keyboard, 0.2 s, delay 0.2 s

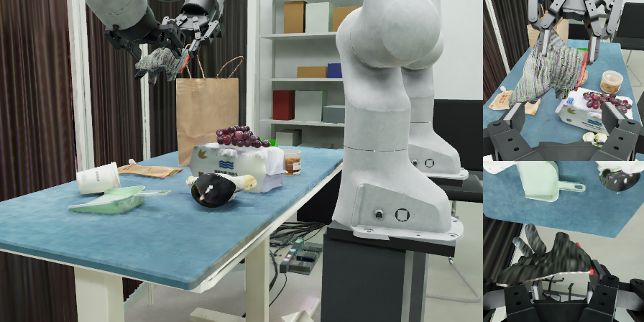R -139 -53 1048, -28 71 -65, 95 11 -30, 56. L -169 -40 950, 20 45 87, 98 0 -22, 78. Camera 279, 0 19 98, 100 0 0

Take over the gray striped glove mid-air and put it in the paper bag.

R> d4 r11 w23 i3 e7 l2 x40 L> d7 f5 w2 k5 q6
